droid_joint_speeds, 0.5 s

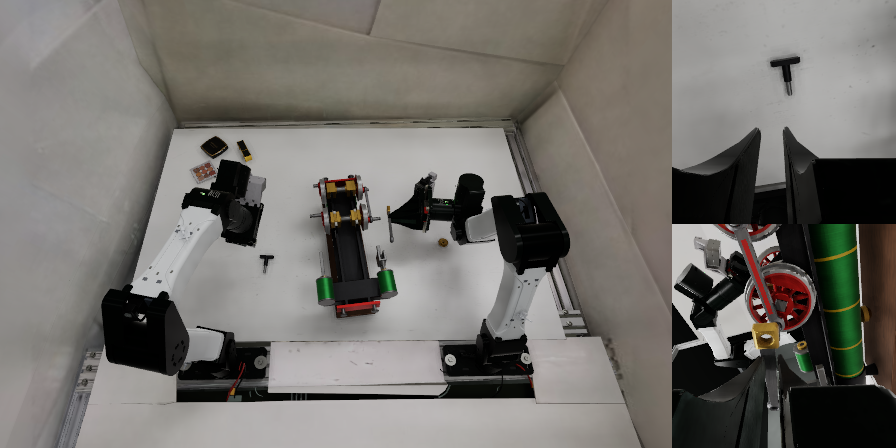R joints 5 114 43 56 -76 91, 325 -105 139, 14 99 -6, -27 -2 -96, 11. L joints -12 76 62 -54 1 0, 259 251 142, 36 -9 -93, -21 -98 1, 19. Camera -178 44 953, 51 0 -86, -1 -100 0

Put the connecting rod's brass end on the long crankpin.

[0.02, 0.05, -0.01, 0.09, 0.04, 0.05, 1.00, 0.00, 0.00, 0.00, 0.00, 0.00, 0.00, 0.80]
